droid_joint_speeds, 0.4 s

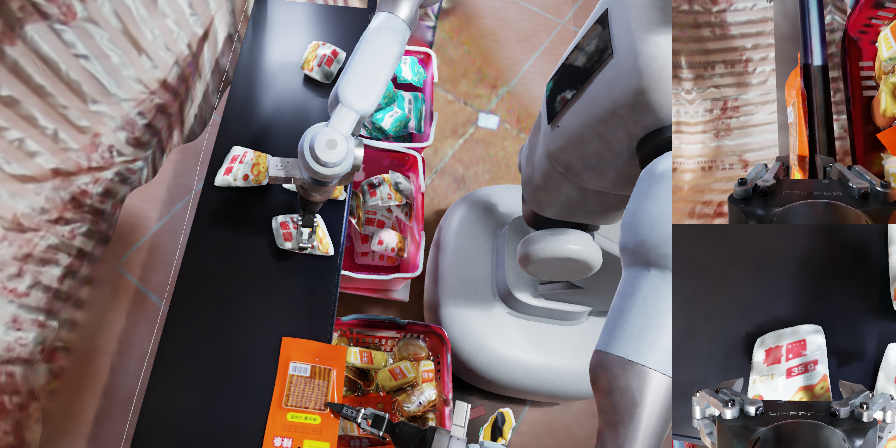R joints 14 82 -70 76 145 -23 66, 500 80 34, 19 5 -98, 17 -99 -1, 103. L joints 16 -24 103 -79 -4 6 -79, 371 424 13, 96 -22 -18, -17 5 -98, 28. Camera 349 530 1002, 7 -44 -90, -99 -16 0

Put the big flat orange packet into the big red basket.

[0.14, -0.09, 0.09, 0.27, 0.18, 0.07, 0.22, 0.00, 0.15, 0.04, -0.24, 0.01, 0.10, -0.01, 0.08, 0.93]
